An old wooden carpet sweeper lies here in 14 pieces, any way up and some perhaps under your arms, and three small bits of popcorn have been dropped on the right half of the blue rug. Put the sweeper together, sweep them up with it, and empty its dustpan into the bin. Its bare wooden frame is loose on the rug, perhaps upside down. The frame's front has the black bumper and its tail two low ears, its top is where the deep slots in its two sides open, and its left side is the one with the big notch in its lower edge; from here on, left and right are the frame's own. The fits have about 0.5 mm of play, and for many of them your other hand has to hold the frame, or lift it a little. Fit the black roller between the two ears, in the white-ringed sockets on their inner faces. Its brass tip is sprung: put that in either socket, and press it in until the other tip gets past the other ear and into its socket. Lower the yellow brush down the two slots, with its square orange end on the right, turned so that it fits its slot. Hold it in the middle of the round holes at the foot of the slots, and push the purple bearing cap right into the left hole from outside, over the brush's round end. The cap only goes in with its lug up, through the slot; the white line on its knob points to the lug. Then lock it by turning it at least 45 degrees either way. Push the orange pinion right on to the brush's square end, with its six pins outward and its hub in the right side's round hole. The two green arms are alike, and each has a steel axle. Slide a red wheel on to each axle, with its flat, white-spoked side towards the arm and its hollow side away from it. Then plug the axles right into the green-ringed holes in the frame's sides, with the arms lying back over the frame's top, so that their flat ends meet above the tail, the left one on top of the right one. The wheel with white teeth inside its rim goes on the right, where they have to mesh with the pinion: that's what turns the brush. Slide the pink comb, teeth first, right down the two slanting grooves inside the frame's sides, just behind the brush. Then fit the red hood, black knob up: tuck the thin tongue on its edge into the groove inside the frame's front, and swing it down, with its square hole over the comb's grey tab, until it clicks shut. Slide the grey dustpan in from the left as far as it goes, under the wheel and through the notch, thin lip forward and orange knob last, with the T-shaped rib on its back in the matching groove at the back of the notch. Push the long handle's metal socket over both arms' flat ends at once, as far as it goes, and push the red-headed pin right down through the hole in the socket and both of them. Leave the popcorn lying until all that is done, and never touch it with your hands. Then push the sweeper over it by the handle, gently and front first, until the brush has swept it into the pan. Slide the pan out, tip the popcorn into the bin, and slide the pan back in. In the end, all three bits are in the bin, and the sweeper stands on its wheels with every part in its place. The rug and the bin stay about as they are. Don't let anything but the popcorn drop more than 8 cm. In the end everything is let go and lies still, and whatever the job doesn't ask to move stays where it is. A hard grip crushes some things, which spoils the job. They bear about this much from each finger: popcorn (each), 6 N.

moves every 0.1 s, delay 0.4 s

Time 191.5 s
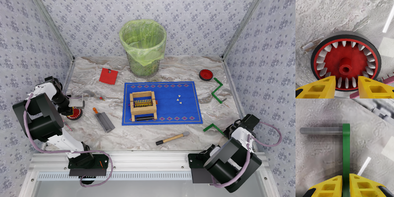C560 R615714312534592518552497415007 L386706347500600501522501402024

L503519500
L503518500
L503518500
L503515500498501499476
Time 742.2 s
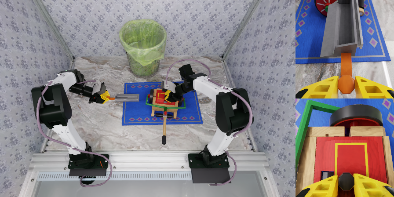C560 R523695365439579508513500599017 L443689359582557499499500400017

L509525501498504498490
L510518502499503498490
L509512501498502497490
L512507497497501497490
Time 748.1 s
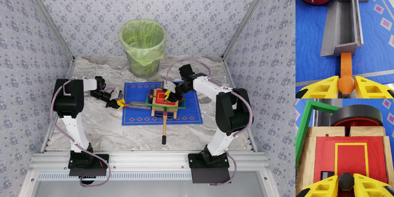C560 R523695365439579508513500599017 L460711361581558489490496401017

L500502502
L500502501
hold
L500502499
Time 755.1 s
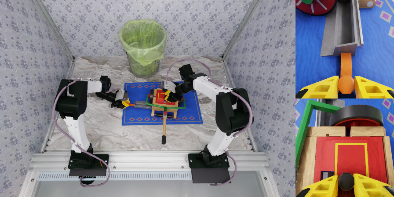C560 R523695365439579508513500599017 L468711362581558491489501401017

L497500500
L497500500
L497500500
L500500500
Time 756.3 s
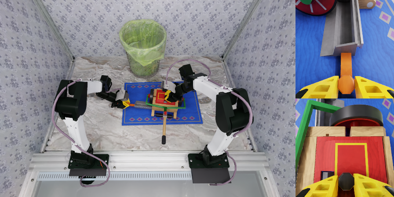C560 R523695365439579508513500599017 L468711361580559491490499401017

L527498499501501497490
L527498499501501496490
L528498498501500496490
L528498498501500495490
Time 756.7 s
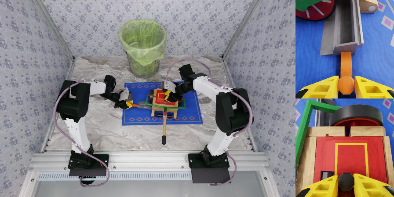C560 R523695365439579508512500599017 L474711360578562491489500401017

L528498498500500495490
L530497499500501495490
L532497498500501495490
L530497498500501495490
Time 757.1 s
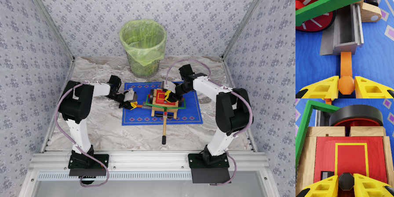C560 R523695365439579507512500599017 L480711360578562491489500401017

L527497499500501495490
L524498499500501495490
L520497499500502494490
L519497499500502494490
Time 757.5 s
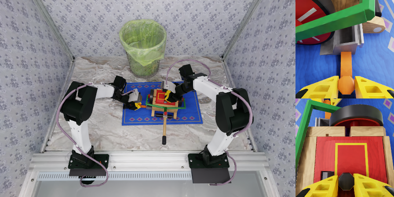C560 R523695365439579507512500599017 L487711359577563492489500401017

L517497500500502493490
L518497499500502493490
L519496499500503493490
L520496499500503493490
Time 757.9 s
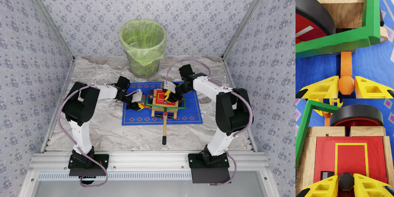C560 R523695365439579507512500599017 L491711358577563492490500401017

L521495499500503493490
L522495499500503493490
L520495499500503493490
L519495499500503492490
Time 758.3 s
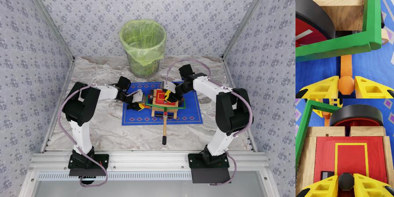C560 R523695365439579507512500599017 L491711358577563492490500401017

L518495499500503492490
L517495499500503492490
L517495499500503492490
L516495500500504492490
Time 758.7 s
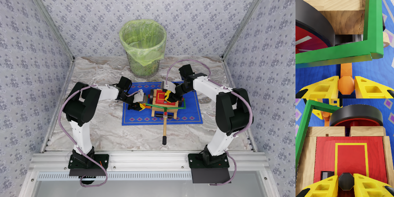C560 R523695365439579507512500599017 L493711358577563493490500401017

L515495500500503493490
L511495500500503493490
L509495500500503494490
L509495500500503494490
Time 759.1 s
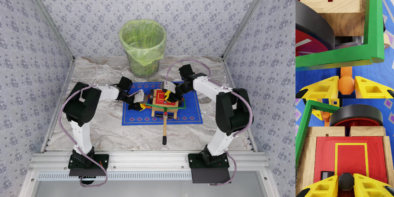C560 R523695365439579507512500599017 L494711358577563493490501400017

L508495500500503494490
L508495500500503494490
L508495500500503494490
L508495500500503494490
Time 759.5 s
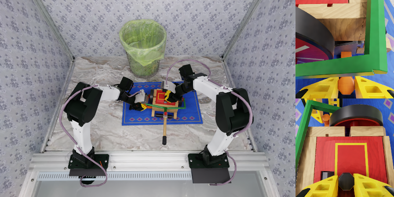C560 R523695365439579507512500599017 L495711358578562493490501401017

L508495500500503494490
L508495500500503494490
L508495500500503494490
L508495500500503494490
L510495499500503495490
L511495498500503496490
L512495497500503497490
L514495496501503498490
L513495496501503498490
L512495496501503498490
L512495496501503498490
L512495496501503498490
L512495496501503498490
L512495496501503498490
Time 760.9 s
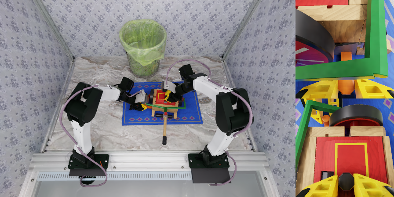C560 R523695365439579507513501599017 L495711358578562493490501401017

L512495496501503498490
L512495496501503498490
L512495496501503498490
L512495496501503498490
L512495496501503498490
L512495496501503498490
L512495496501503498490
L512495496501503498490
L512495496501503498490
L509496498501503498490
L507497499501502498490
L504497500500501499490
L504497501
R500500500500499500520 L502499501
R500500500500499500520 L500500502500500500490
R500500500500499500517
R501502496
R501502494
R501502494
R501502494
R502502495
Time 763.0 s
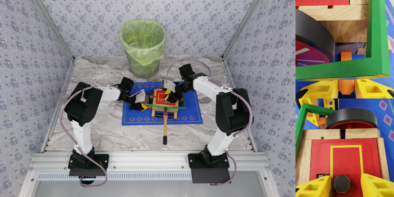C560 R523695366439578510514499599035 L495711358578562493490500400017

R501502496
R501501497
hold
hold
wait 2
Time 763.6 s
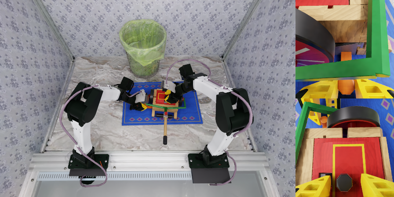C560 R523695366439579508513500599035 L495711358578562493490500400017

hold
hold
hold
hold
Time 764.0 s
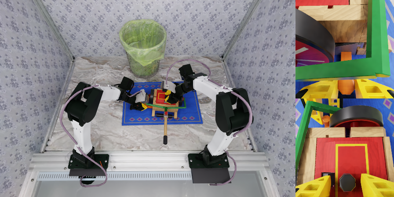C560 R523695365439579507512500599035 L496711358578562493490500400017

R506495501
R512490501
R522482502500500503500
R532475503500500506500
R540478501500499507486
R541481496500498506486
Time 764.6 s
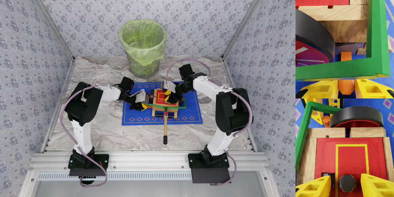C560 R523695365439579507512500599035 L496711358578562493490500400017

R538487491500496505492
R538491490500496505485
R539494490500496504485
R541498491499497504493
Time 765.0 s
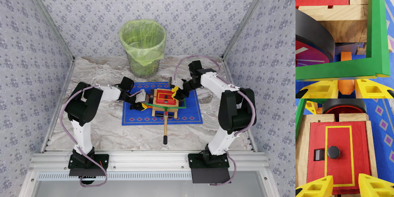C560 R534691369438578509514500599026 L496711358578562493490500400017

R526500491498497504500
R519512490498496504496
R513519489498496504500
R512521490498498504500
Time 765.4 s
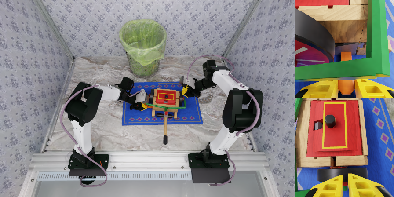C560 R549689369437577510514498599004 L496711358578562493490501400017

R509524490497499504500
R502525490497499504500
R499524493498499503500
R498522494499500503500
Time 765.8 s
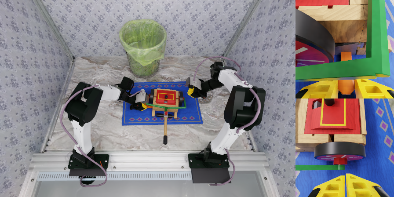C560 R557692369437577509511498599000 L496711358578562493490501400017

R498515495500501503500
R497513495500501503500
R495512495499501503500
R494513494499500503500
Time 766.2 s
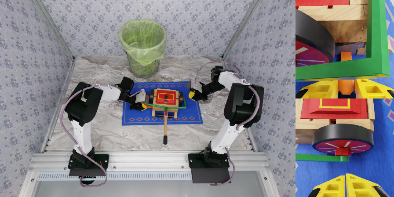C560 R559699367437577506510500600000 L496711358578562493490501401017

R492514493498500503500
R492514493498500504500
R492512493497501504500
R492509493497500504500
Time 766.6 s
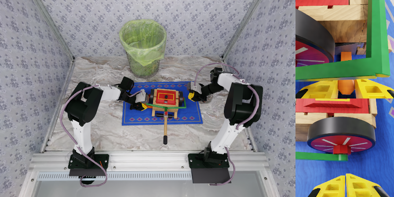C560 R559701368437577507510499600000 L496711358578562493490501401017

R492506492497500503500
R492505492497500504500
R492505492498500504500
R493504492497501503500
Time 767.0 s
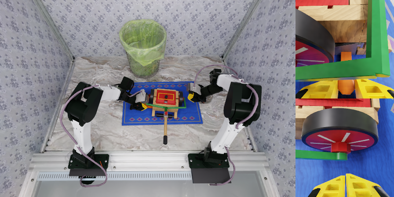C560 R559704368437577508510498600000 L496711358578562493490501401017

R494504493498501503500
R496501496
R498500499
hold
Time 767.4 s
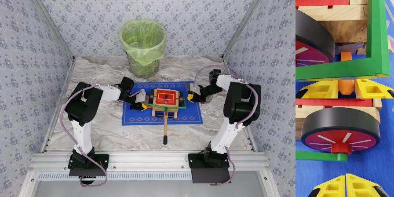C560 R558705367436577507509499600000 L496711358578562493490501401017

hold
hold
hold
hold
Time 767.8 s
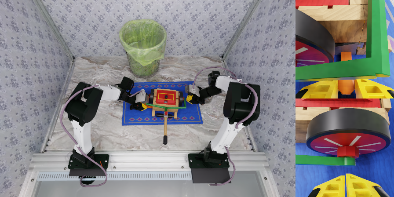C560 R557706366435575506510500600000 L496711358578562493490501401017

R498498500
R495498500
R494498500
R493497501
R495496502501500500500
R496495502
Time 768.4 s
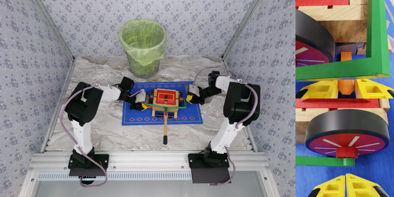C560 R556706366434575506511501599000 L496711358578562492490501401017

R497495502
R496495502501499501500
R496494502
R495494502
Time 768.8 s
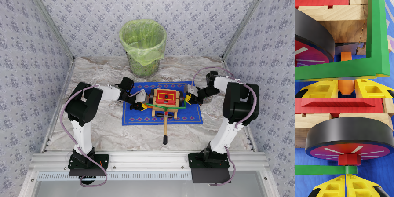C560 R554706366434575505510502599000 L496711358578562492490501401017

R494494502
R493494502
R493493502
R494493502
R494493502502498501500
R494494502502498501500
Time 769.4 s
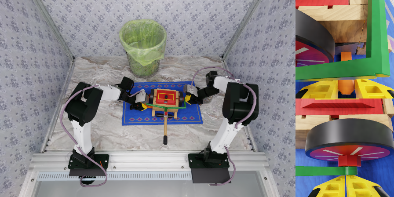C560 R554706366434575505511503599000 L496711358578562492490501401017

R494493502502498501500
R495494502502499501500
R495494503
R496494503
R497494503
R497494502
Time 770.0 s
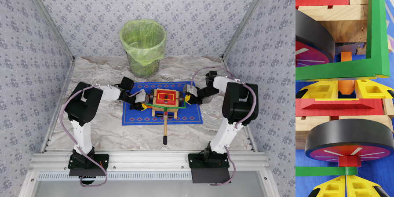C560 R554706366434575505510503599000 L496711358578562492490501401017

R497494502
R497494503
R498495502
R498496502
R498496502
R498496502
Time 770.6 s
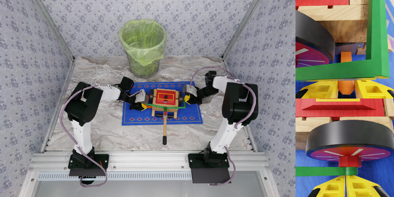C560 R553706366435576505510502599000 L495711358578562492490501401017

R498497502
R498497502
R498497501
R498497501
R498498501
R498498500
R498499500
R498499500
R498499500
R498499500
R498499500
hold
R498499500
R498499500
R504498500500500502514 L500500500
R508497500500501501508
R509497501501501501506
R512498498500501500504 L500500500500500500518
R515499498500501499506 L500500499500500500518
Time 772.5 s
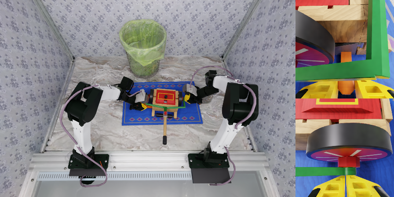C560 R553705366435576505510502599001 L495711358578562492490500400017

R517500497 L499500500500500500516
R522505494498501495507 L498500501
R527512492496501491507 L497500502
R530515491495502489500 L497500502
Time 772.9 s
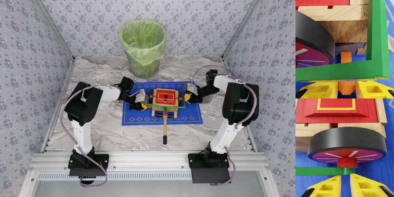C560 R553703367432573507510500599011 L496711358578562492490500401025

R531517491495502488500 L497500502
R530518491495502488500 L497500502
R528519491495502488500 L498500501
R528519492495502488500
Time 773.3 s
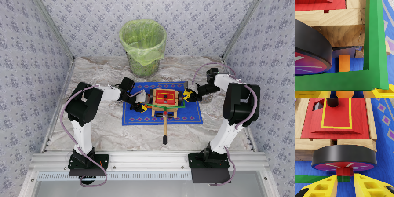C560 R551699368427568508508498600019 L496711357578562492489500401033

R528519492495502488500
R528519492495503488500
R525519493495502488500
R519519492495501488500
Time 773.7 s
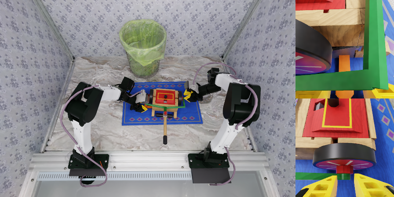C560 R551698368427568508508498600019 L496711357578562492489500401033

R514518492495500489500
R511516493496499491500
R509514494496500493500
R506512495497500495500
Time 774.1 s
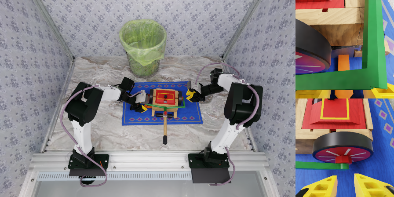C560 R555699368428569509511498599019 L496712357578562491489500401033

R504510496497500496500
R502508497497500498500
R500506498
R499504498
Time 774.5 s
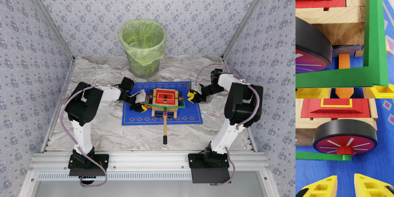C560 R558701367433573508510499599019 L496712357578562492490500401034

R499502499
hold
R500485496500500501517 L495498501
R502470493500500501517 L491497501
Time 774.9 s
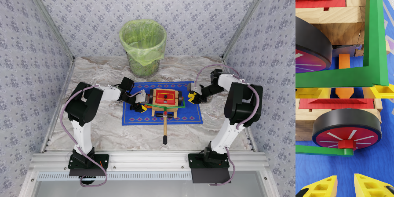C560 R559702367435576506510500600019 L496712357578562492490500401034

R503463493501500501509 L489496501
R504449495504500500518 L483489500
R505439498506500500517 L478482497
R504441498506500500509 L478478496
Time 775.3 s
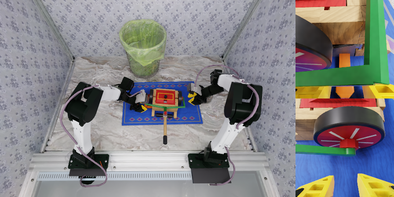C560 R559703365435576504510503599031 L495712358578562492490500400034

R505438494505499500517 L477464498500503500509
R504436489504499500517 L478453498499503499509
R503448491504499500510 L482444501499503499519
R501462493504499499500 L486442501500503498514
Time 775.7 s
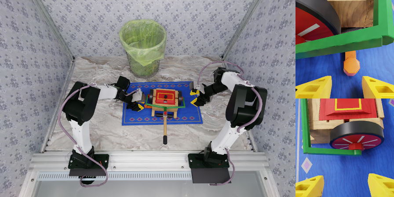C560 R560693363434575503511505599052 L489711360577563494493500400034

R499477494503499500500 L490448497499504499507
R499483498503499500500 L494463492497504499500
R500484501505499499500 L494469491497503500514
R500484502506499499500 L495470492497503499514
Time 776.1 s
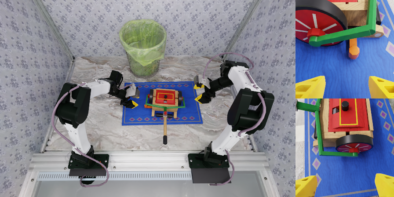C560 R562680361434575504511504599069 L482701363577563496493501400052

R500486503506500499500 L495468495498502499508
R500489502505500499500 L496467497
R500493501 L497470495
R500498501 L498473494
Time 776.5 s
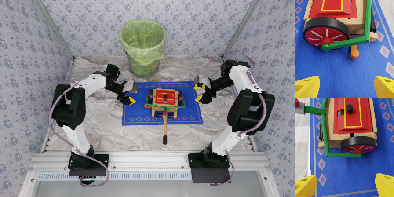C560 R561678360434575503511506599069 L479692363577564494492500400065

L499474495
L499474496501502498500
L499473496501502498500
L499475496501502498500
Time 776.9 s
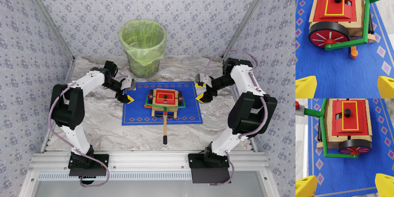C560 R561675360435576506510501599069 L478688364577564493492499400069

L500477495501502498500
L500480495501502498500
L501481494
L501481495501502498500
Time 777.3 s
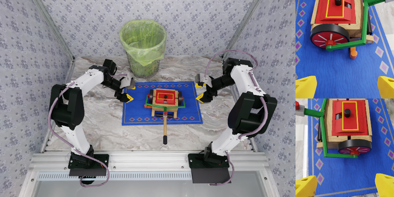C560 R561675360435576506510501599069 L477685365577564493492499400069

L501481496501502498500
L501484496
L501490496
L500498497
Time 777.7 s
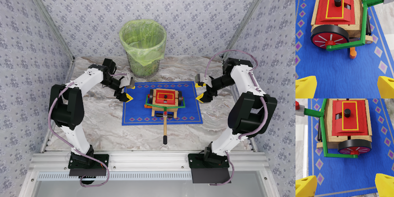C560 R561675360435576506510501599069 L477684364576564492491498400069

hold
hold
L500502501
L500502502
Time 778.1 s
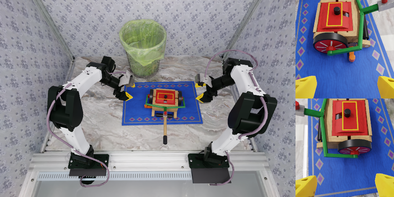C560 R561675360435576506510501599069 L477679363577563492490500401069

L500502501
L500502501
L500502501
L500502501
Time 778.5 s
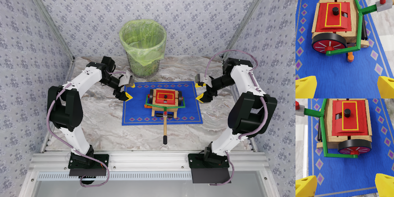C560 R561675360435576506510501599069 L477679363577563492490500401069

L500502501
L500502501
L500502501
L500502501
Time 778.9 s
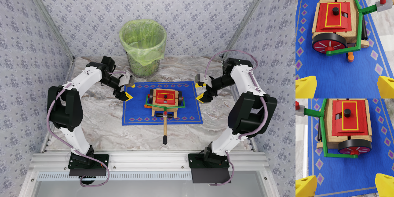C560 R561675360435576506510501599069 L477679363577563492490500401069

L500502501
L500502501
L500502501
L500502501
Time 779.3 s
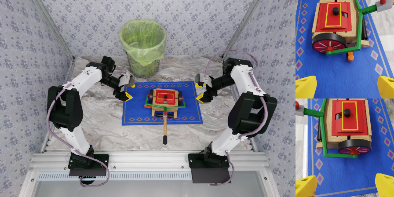C560 R561675360435576506510500599069 L477679363577563492490500401069

L500502501
hold
L500502501
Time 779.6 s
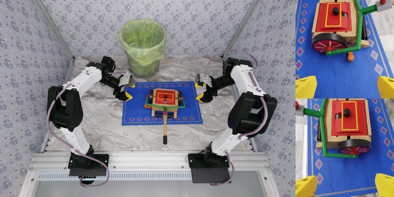C560 R561675360435576507510500599069 L477679363577563492490500401069

done
